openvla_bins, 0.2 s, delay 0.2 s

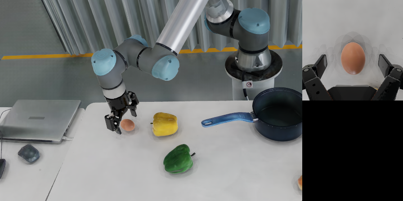R -88 87 1230, 19 70 68, 58 -64 50, 88. Camera 904, -19 -71 -68

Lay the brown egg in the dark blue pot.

128 129 129 128 128 128 133
